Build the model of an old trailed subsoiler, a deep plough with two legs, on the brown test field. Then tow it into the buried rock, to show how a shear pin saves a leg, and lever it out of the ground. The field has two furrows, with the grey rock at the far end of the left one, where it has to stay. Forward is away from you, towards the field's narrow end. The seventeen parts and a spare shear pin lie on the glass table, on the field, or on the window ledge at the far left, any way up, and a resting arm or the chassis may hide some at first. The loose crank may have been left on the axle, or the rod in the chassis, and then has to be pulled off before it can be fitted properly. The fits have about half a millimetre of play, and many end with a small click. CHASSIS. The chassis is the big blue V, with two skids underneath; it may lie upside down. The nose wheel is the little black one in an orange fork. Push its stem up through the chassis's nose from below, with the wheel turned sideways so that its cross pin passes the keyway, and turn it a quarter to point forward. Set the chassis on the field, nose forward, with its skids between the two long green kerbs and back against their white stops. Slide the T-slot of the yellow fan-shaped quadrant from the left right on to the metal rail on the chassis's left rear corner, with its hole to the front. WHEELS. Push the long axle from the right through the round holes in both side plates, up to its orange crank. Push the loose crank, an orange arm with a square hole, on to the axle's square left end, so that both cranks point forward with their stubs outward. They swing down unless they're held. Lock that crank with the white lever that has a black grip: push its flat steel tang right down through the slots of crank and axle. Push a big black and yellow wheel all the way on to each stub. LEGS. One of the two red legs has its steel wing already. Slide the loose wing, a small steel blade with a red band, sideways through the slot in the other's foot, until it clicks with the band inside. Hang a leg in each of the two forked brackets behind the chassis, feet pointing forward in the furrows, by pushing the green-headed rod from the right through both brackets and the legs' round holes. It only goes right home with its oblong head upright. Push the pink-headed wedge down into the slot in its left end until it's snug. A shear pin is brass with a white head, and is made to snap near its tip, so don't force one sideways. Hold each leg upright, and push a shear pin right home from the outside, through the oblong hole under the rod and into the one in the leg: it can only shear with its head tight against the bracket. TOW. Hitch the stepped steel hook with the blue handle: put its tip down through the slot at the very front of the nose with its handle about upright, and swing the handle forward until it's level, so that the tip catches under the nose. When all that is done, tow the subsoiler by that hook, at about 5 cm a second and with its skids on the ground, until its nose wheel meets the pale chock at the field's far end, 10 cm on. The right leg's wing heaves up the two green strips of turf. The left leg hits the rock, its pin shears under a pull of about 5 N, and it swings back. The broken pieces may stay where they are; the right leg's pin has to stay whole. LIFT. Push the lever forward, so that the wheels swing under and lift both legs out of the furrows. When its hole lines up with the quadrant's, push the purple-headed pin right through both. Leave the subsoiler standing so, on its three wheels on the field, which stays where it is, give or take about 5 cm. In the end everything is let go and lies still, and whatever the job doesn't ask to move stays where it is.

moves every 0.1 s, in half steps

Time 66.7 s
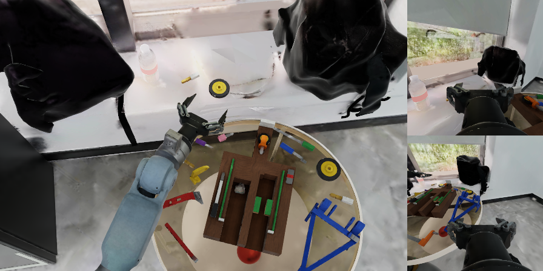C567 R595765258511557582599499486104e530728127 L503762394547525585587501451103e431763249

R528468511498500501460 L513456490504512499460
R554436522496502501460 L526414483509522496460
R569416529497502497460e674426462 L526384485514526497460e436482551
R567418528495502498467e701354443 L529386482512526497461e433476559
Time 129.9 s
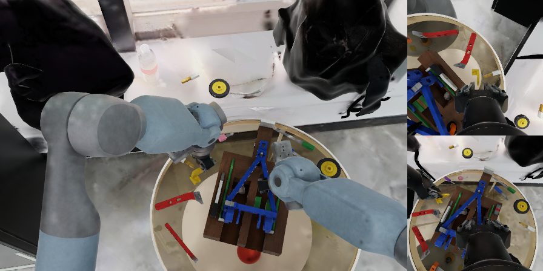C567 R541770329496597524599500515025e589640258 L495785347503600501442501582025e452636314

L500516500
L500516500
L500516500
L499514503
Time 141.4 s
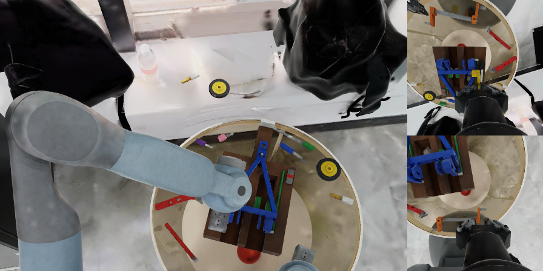C567 R542779260499600499592501460025e620677225 L512763324507596527403500524007e440629310

L506500500e497512508
L508500499
L508498499
L506498500
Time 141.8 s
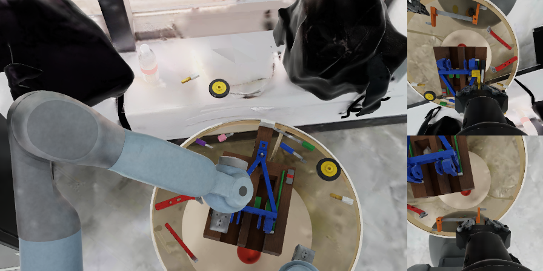C567 R542779260499600499592501460025e620677225 L513763324507596527403500524007e440631311

L504500500
L504500500
L504500500
L504500500
L504500500
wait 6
L502500499
hold
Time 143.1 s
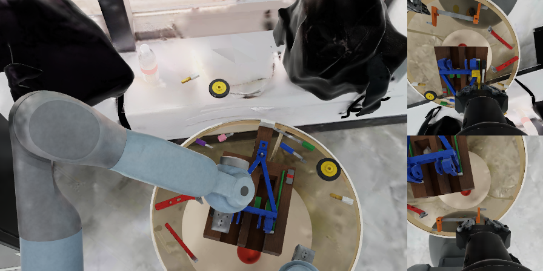C567 R542779260499600499592501460025e620677225 L514763324507596527403500524007e440631311

L502500499
hold
hold
hold
hold
L500500500
L502500499
hold
L504500499
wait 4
L502500499500500500514
L502500499500500500514
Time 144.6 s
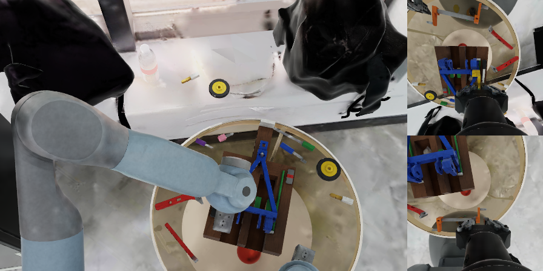C567 R542779260499600499592501460025e620677225 L514763324507596527403500523013e441631311

L502500499500500500512
hold
L496500500
L496500500
L496502500
L496502501
L496500500
L496500500
L496500500
L496502500
L496502500
L496500501
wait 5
R500506500
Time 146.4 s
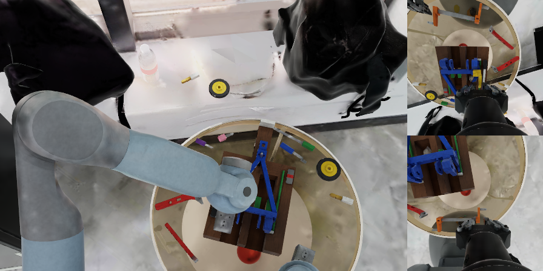C567 R542779260499600499592501460025e620677225 L515763324507596527403500523020e441631311

R501510502
R501514502
R501514502
R502514499
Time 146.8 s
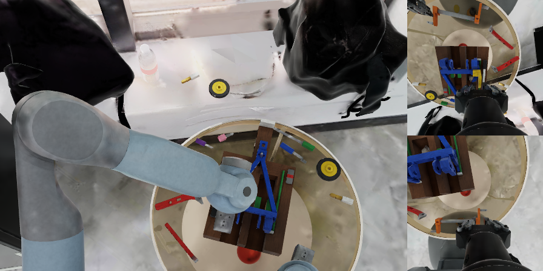C567 R542782260499600499592501460025e620678225 L514763324507596527403500523020e441631311

R500514500501500497500
R500514500e495498515
R500514500
R503512503
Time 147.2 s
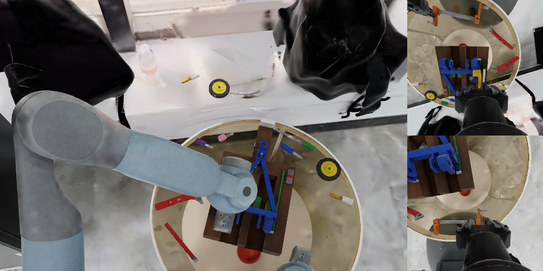C567 R542784260500600500592500460025e620679227 L514763324507596527403500523020e441631311

R503512503
R500510500
R500510500
R500512500
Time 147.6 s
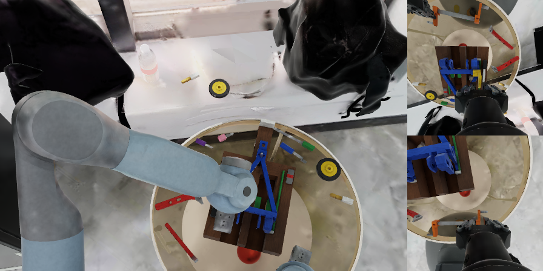C567 R543786261500600500592500460025e619679227 L514763324507596527403500523020e441631311

R500514500
R500514500
R500514500
R500514500e495498510
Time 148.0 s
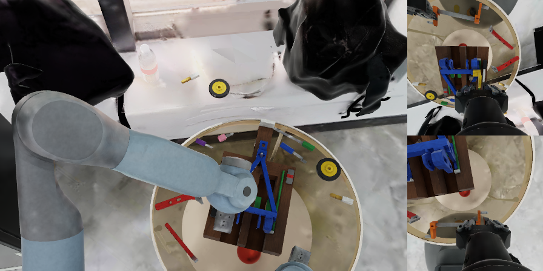C567 R543789260500600500592500460025e619680228 L514763324507596527403500523020e441631311

R500514500e496496512
R503514501
R503514501
R500514500
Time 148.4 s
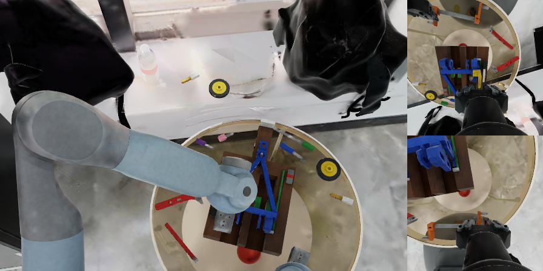C567 R543791261500600500592500460025e619680229 L514763324507596527403500523020e441631311

R500510500
R500504500
hold
hold
hold
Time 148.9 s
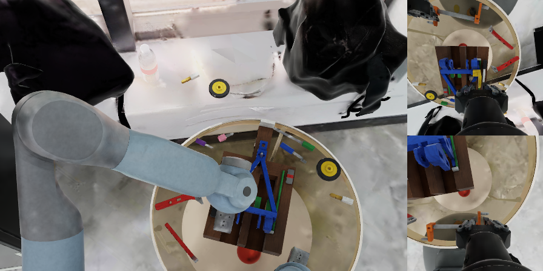C567 R543792261500600500592500460025e618681230 L514763324507596527403500523020e441631311

R500502500500500500475
R500502500500500500475
R500500500500500500486
R500500500500500500492
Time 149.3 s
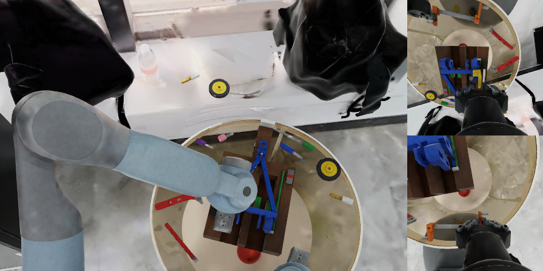C567 R543792261500600500592500460009e618681230 L514763324507596527403500523020e441630311

R500500500500500500492
R500500500500500500492
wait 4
L499472492499500496540
L496442484497498493540
L500434483499498492540
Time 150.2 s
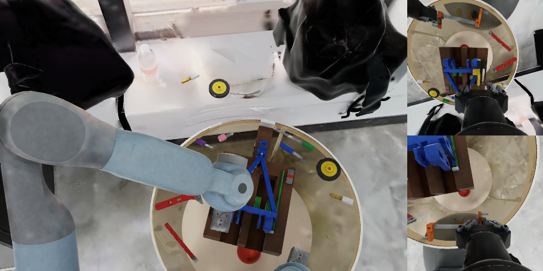C567 R543792261500600500592500460009e618681230 L514756322509596526403503522056e434628309

L499446481495496483536
L498456477493494471524
L493464477491492465512e377528488
L491472476489494468500e381540486
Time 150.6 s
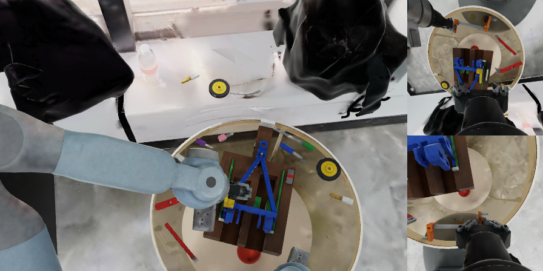C567 R543792261500600500592500460009e618681230 L513746319528594522404524517086e415630305

L492478475489492468500
L495480476489492468500
L492484475489492468500
L491486478489492466500
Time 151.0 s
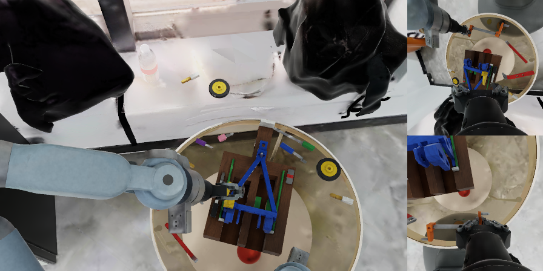C567 R543792261500600500592500460009e618681230 L512742315549585518413548508086e393640300

L491490476489492466500
L493492477489492468500
L494492474489492468500
L492492475489492468500e419590441
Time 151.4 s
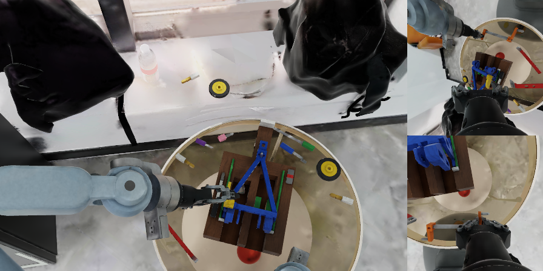C567 R543792261500600500592500460009e618681230 L511739311568572516427569500086e375655290

L491492476489492468500e426594432
L492492475487492466500
L495498483456466474500
L497504493424442482500
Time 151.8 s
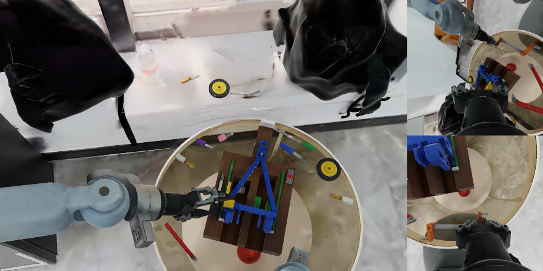C567 R543792261500600500592500460009e619681230 L510737308579560515446578468086e364669279

L500500500420436486500
L501500502420436486500
R501472508504496500492 L502500499430446486500
R501442514509494501492 L500502500438452490500
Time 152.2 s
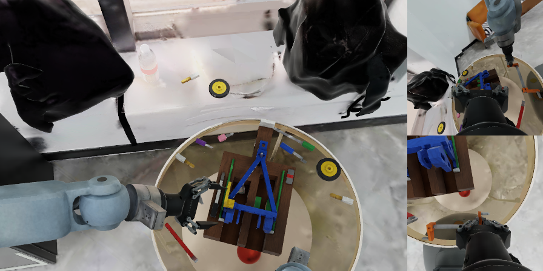C567 R543789261500600501592501461009e619679228 L510737308578561515481546413086e364670279

R499432520511494502492 L498502501447458491500
R500442532521488505492 L500500500438452490500e497514497
R501450547528482506492 L499502498422440487500
R500452549530480505492 L500502500420436486500
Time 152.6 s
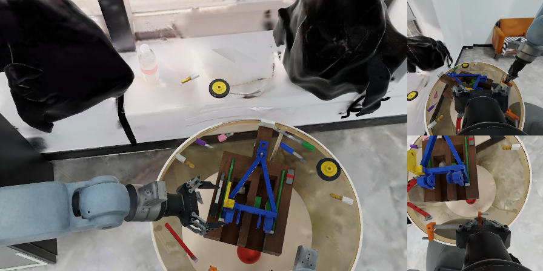C567 R544778269496598517595509471009e622674218 L510738309577562515523495403086e364672279

R500454549533480507492 L498502501418436487500
R501456547531482507492 L500500500419438484500
R502460544528482506492 L499500503420436486500
R502458549530480505492 L496504501418436487500
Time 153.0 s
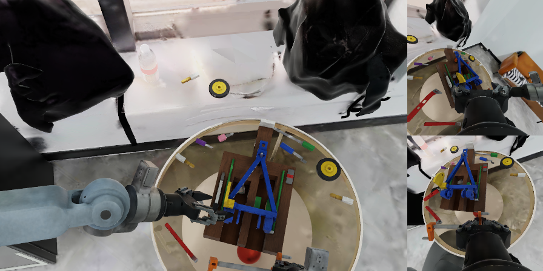C567 R544769281487591539598518489009e624673204 L509738309578562513558439446086e363673278

R502458549531482507492 L500502500420438486500
R502458549531482507492 L497504493445468481500
R505460545530482505492 L494504485473496476500
R506460547528482506492 L486512486477500475500
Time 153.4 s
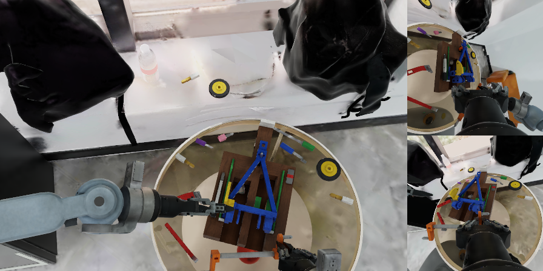C567 R544760291475579556597523509009e624673190 L509737305585552507553417483086e361675274

R506462549528482506492 L487512484479502474500
R509462550530484505492 L485514484477502475500
R509462550531484507492 L486514486477502475500
R508462548531482507492 L486516486479502474500
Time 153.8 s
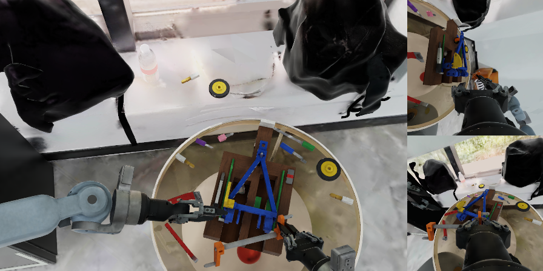C567 R544751302463563568593524529009e624674183 L508737301594533498533406496086e359677271

R511464549528484506492 L485518484477504475500
R511464549528484506492 L486522482477504475500
R510462552530482505492 L490522485478504476500
R512468547527484504492 L489526483479504478500
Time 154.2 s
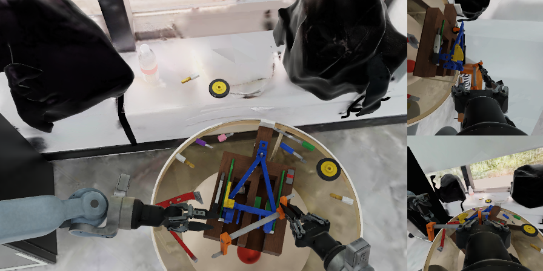C567 R544743313450545574586519546009e624675184 L506739298599511491512401511086e363676277

R512474541523488504492 L490524485485502482500e522512541
R509480533519490503492 L490524487487502488500e518518529
R505490519509494501492 L495514493491502493500
R506490515507496502492 L498512494493502494500
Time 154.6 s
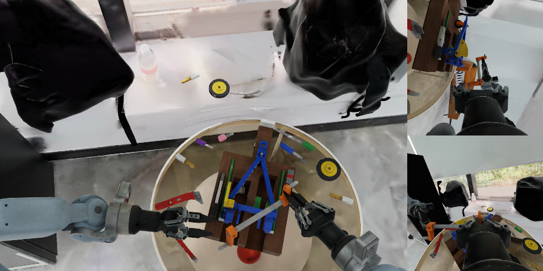C567 R546739318444535575583516554009e624675187 L505741296599501490503402519086e366678284

R500484517510494503492 L498506494494502491500
R503488518509494501492 L497512493493502494500
R503490514509496501492 L498512494493502494500
R504490511507498502492 L500510494496502495500
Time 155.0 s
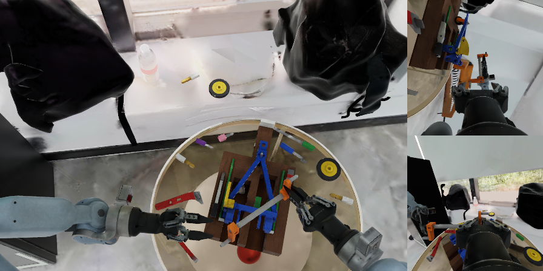C567 R546737321441530575581513558009e625675190 L504742295599495489497403523086e369679288

R502492510507496502492 L498510494497502497500
R501490513507496502492 L498508494496502495500
R503492512504496500492 L500508494496502495500
R501492508 L500508494
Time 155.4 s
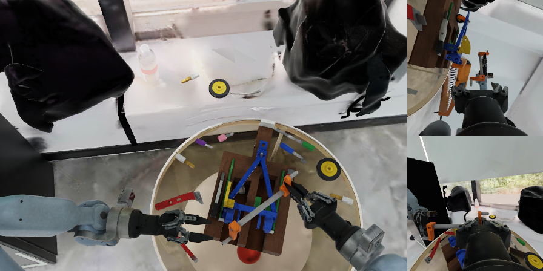C567 R546736323439527575579512560009e625676192 L504742294599491488494403525086e371680291

R502494506 L499506496
R501496502
R501496502
R499496503
R499496503
